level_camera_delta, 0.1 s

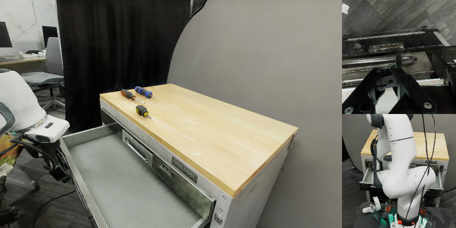R -313 419 416, 16 97 18, -61 -5 79, 51. Camera 265, 3 41 91, 100 -7 0

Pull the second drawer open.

R494500477491506501499
